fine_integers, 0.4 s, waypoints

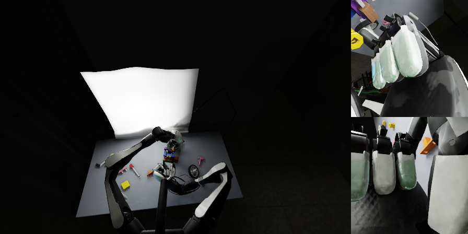R 344 33 128, 57 -3 -82, -11 -99 -4, 9, tips 44 87 62, 47 56 70, 19 76 -1, 32 72 -13, 47 73 -29. L 410 -37 276, -43 8 -90, 53 -78 -32, 18, tips 15 -92 65, 20 -51 71, 9 -76 -4, 27 -74 -14, 44 -77 -30. Camera -43 -41 1200, 63 -2 -78, -2 -100 1
34359,3328,12805,-29830,1816,-9363,860,4399,8705,6196,4725,5624,6951,1925,7598,-115,3202,7218,-1304,4660,7274,-2868,41038,-3689,27594,-27152,-9106,5767,1779,1526,-9245,6464,1975,-5101,7074,897,-7585,-430,2715,-7421,-1410,4442,-7715,-2966

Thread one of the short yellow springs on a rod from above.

34355,3306,12789,-29836,1816,-9377,0,4411,8739,6198,4725,5625,6951,1925,7598,-115,3202,7218,-1304,4661,7274,-2867,40873,-3570,27039,-27233,-9150,5749,0,1524,-9266,6470,1975,-5098,7075,896,-7585,-430,2715,-7421,-1410,4441,-7714,-2967
